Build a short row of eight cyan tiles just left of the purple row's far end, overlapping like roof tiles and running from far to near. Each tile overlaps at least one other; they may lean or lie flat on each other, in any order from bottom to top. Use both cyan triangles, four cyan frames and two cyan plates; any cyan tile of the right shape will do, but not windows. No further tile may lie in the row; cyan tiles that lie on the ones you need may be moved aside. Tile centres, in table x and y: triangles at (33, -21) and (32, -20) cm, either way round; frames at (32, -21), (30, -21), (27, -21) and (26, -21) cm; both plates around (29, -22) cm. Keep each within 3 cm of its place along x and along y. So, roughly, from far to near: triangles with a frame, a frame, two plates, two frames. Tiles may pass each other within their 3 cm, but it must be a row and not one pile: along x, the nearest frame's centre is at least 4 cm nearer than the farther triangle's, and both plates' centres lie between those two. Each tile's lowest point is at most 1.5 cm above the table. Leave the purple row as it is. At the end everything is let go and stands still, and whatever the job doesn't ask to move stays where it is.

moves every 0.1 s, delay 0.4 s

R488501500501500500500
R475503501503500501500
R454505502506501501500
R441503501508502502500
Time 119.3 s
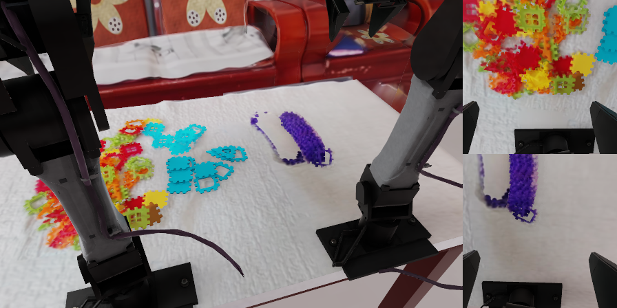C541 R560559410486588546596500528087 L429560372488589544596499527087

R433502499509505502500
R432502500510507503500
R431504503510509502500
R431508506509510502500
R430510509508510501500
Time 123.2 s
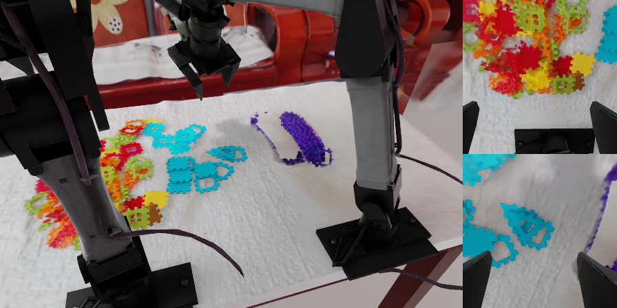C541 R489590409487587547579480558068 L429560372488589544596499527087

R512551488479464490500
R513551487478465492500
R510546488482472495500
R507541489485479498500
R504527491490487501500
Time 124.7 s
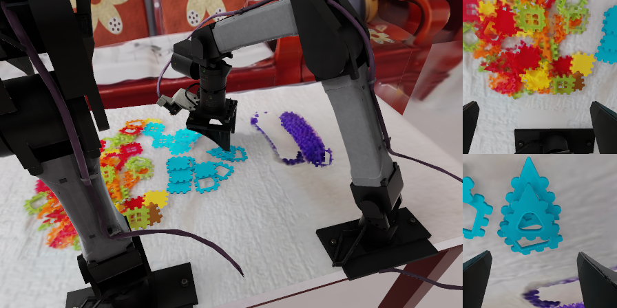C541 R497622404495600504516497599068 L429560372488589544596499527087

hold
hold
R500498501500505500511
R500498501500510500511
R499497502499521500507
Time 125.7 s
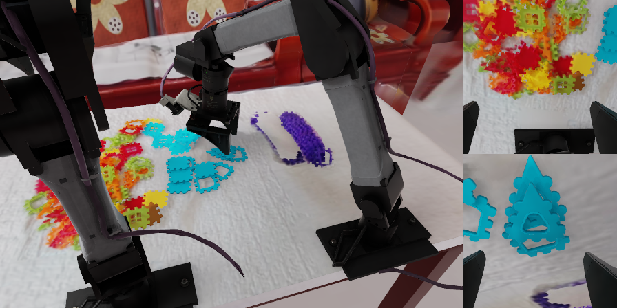C541 R497623403494600502525500597078 L429560372488589544596499527087

R492494503498544501500
R492494504498544501500
R492494504498544501500
R492494504498544501500
R492495504498544501500
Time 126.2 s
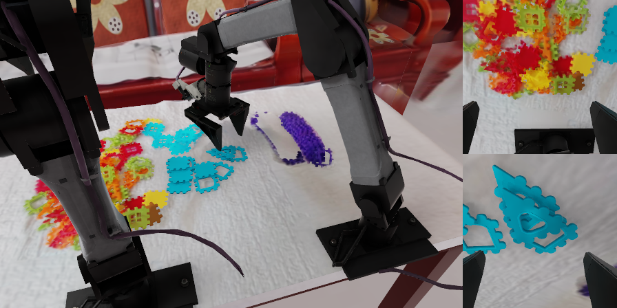C541 R497622404494600502567503574078 L429560372488589544596499527087

R492495505499543501500
R493496505499542501500
R495496504498541500500
R497502502498533500500
R498507501499526500500
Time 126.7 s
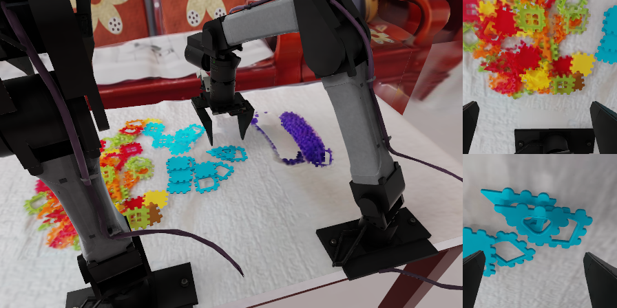C541 R496621405495600502595505532078 L429560372488589544596499527087

R499506500500516500500
R499501501501510500500
R499497502501506500500
R499496502501504500500
R499496502501503500500
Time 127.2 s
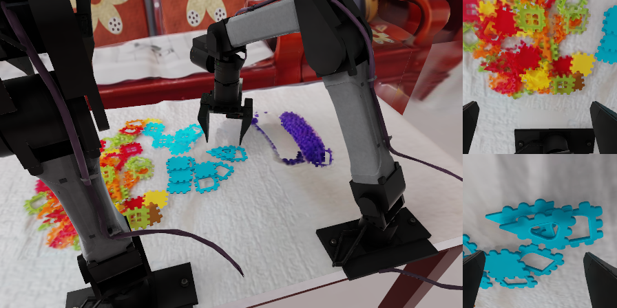C541 R495623405495600501600505492078 L429560372488589544596499527087

R499496502
R500496502
R500496502
R500496502
R500496502
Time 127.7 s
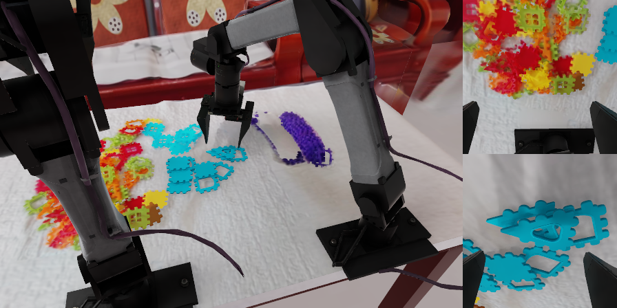C541 R494624405495600500599505487078 L429560372488589544596499527087

R500496502
R499496503
R499496503
R500501504
R501506503
R504509502500500498500
R504510501
R504512500
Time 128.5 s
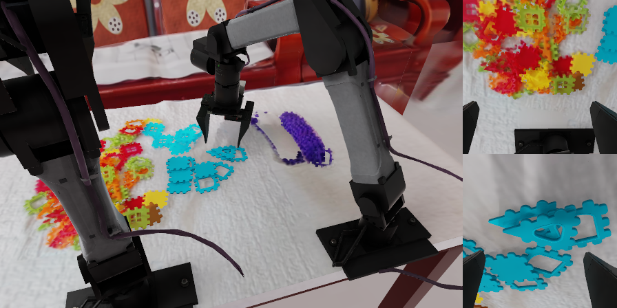C541 R494624405495600501599505485078 L429560372488589544596499527087

R504515499
R504518499
R505520497498499497500
R507521495497499497500
R506520495497499496500
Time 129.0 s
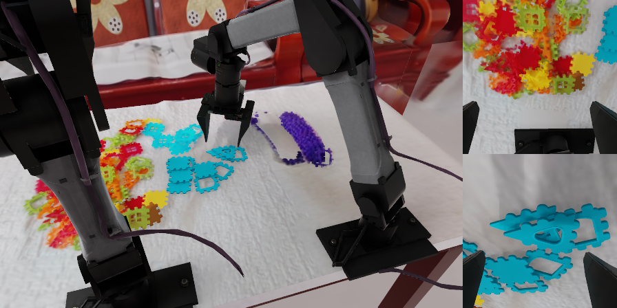C541 R494624406494600502599506485078 L429560372488589544596499527087

R507519494497499496500
R506518494497499496500
R506518494497499496500
R506518494497499496500
R506518494497499496500
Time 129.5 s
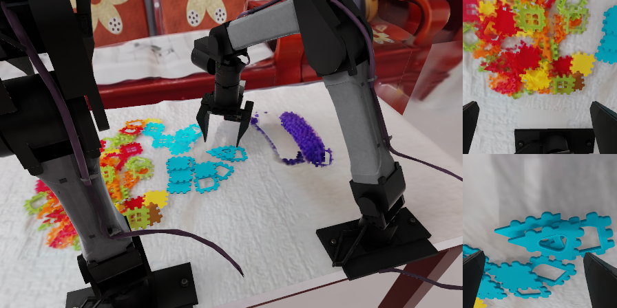C541 R494625407493600503599507484078 L429560372488589544596499527087

R505516495497499497500
R504511497498499498500
R502505498
hold
hold
hold
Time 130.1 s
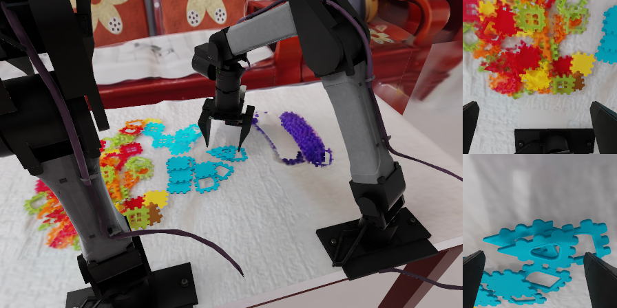C541 R495629406496600501599504484078 L429560372488589544596499527087

hold
R500501500
R500503500
R500503500500500500460
R500502500500500500460
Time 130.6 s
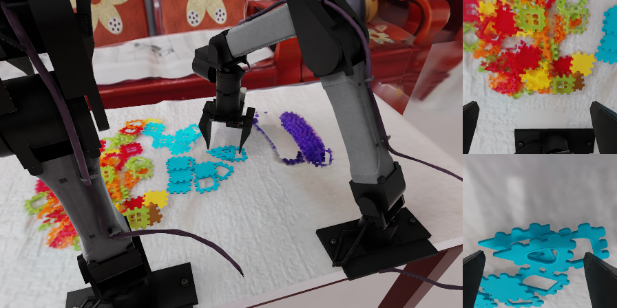C541 R495630406496600501599504485078 L429560372488589544596499527087

R500501500500500500460
R500501500500500500460
R500501500500500499460
R500501500500500499460
R496493504501500501490
R493485508502501502490
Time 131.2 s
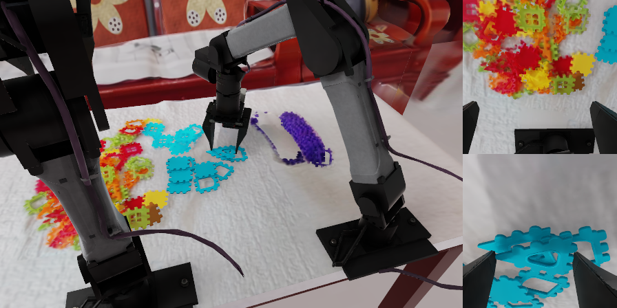C541 R495630406496600501599504485060 L429560372488589544596499527087

R496477518503497502490
R498471528505493503490
R502477540506489503490
R506486545507486502490
R507494542506485501490
R508496540506484500490
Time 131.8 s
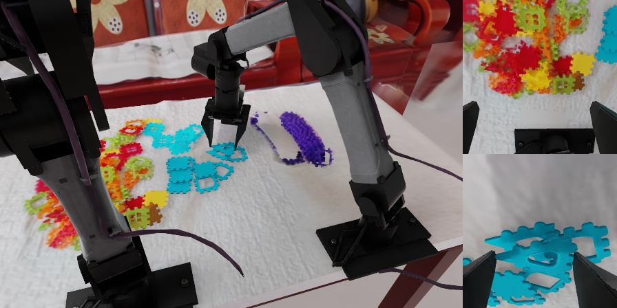C541 R495628407496600501599504486060 L429560372488589544596499527087

R507494542506483500490
R506492541506484501490
R506493539507485501490
R505493534506486501490
R504494529505488500490
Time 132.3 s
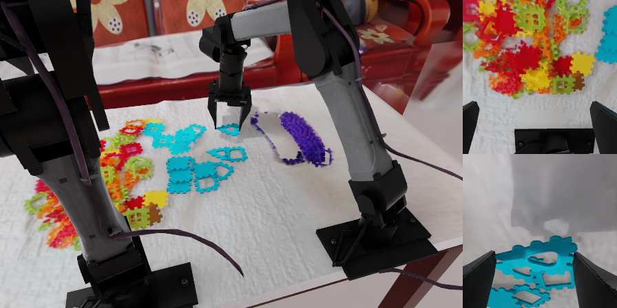C541 R497625424493600507600507502060 L429560372488589544596499527087

R502494524504489500490
R502494520504491501490
R501493515503494501490
R500495512503496501490
R499498510502497501490
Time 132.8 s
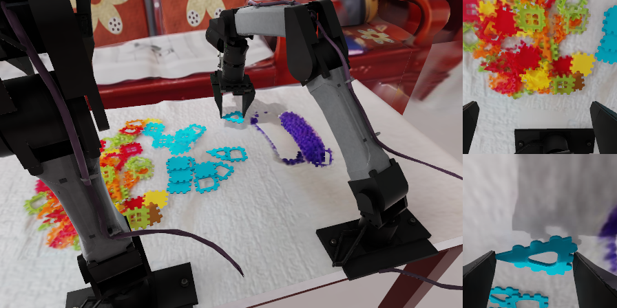C541 R500625437491599512598507517060 L429560372488589544596499527087

R499500509502497501490
R499501510502498502490
R499500511503498502490
R498499511503498502490
R498499508
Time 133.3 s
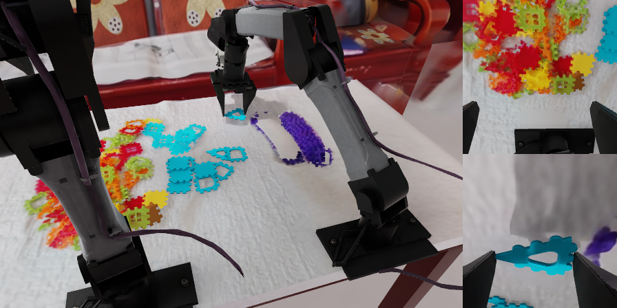C541 R501626441491599513597505525060 L429560372488589544596499527087

R497498506
R497495507
R497493507502500502490
R497493507502500502490
R497493507502501502490
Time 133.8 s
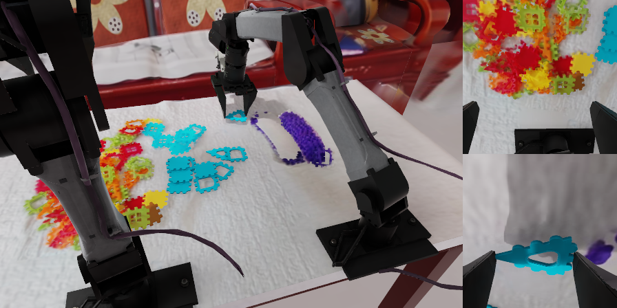C541 R501628443491599513596505527060 L429560372488589544596499527087

R498495504
R499497501
hold
hold
hold
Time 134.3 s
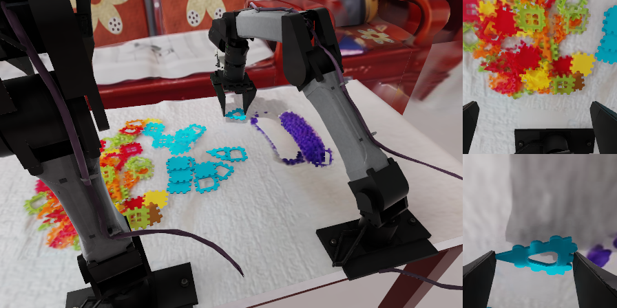C541 R501627445490598515596505528060 L429560372488589544596499527087

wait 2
R499503499
R499507499
R499509499
R499510498
R501511495498500500524
R501510495498500500524
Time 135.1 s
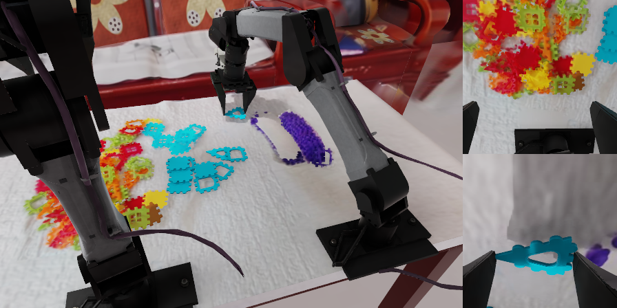C541 R501627445490598515596505528060 L429560372488589544596499527087

R501508494498500500521
R501506495
R501505495
R500501497
R499498499
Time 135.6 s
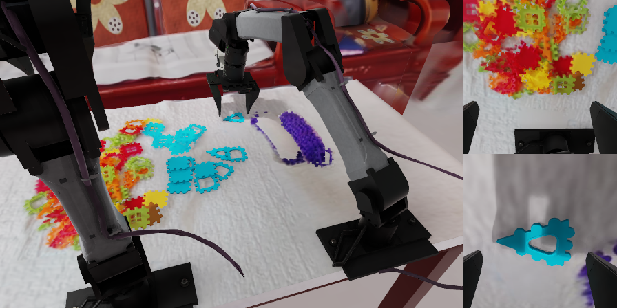C541 R500628445490598516596506528082 L429560372488589544596499527087

R496489504503500502500
R494482508504500503500
R495473497505500503487
R496465486505500502487
R499467462506502502492
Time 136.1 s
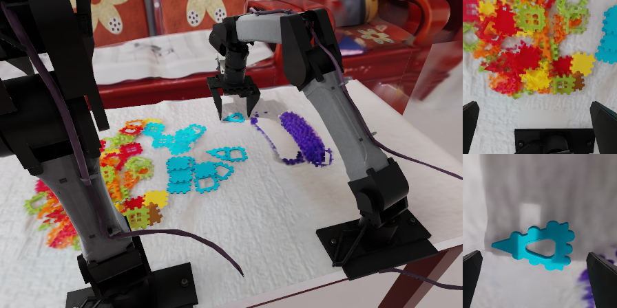C541 R501631444490598514596505527083 L429560372488589544596499527087

R497469447508502503500
R496475433508503503500
R498481432507504502500
R502488436506505500500
R503491442507506500500
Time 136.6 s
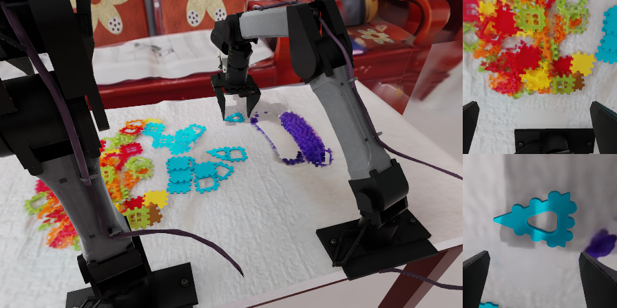C541 R502627438489598517596507526071 L429560372488589544596499527087

R502497460507506500500
R502501475506505500500
R502500492505504500500
R503497498504503499500
R500492502504502500500
